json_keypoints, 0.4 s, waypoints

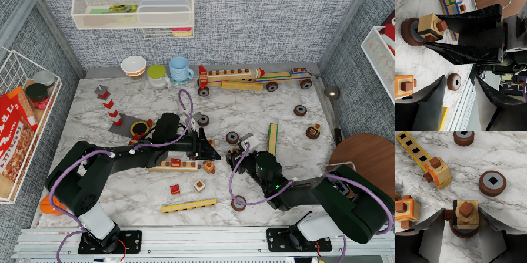R 291 -113 61, 82 51 -26, 53 -85 0, 43. L 253 -41 122, 10 -94 -31, -36 -33 87, 40. Camera -117 3 859, 54 1 -84, -1 -100 -2
{"right": {"points": [192.3, -174.3, 92.0, 274.2, -86.3, 61.4, 307.6, -140.1, 61.2]}, "left": {"points": [240.6, 72.4, 159.5, 242.1, -50.7, 147.8, 263.5, -31.0, 95.6]}}

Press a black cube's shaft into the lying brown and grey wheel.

{"right": {"points": [190.3, -175.6, 79.7, 282.3, -107.0, 43.3, 292.9, -124.0, 43.4]}, "left": {"points": [240.5, 72.5, 159.5, 242.0, -50.6, 147.8, 263.4, -30.9, 95.6]}}
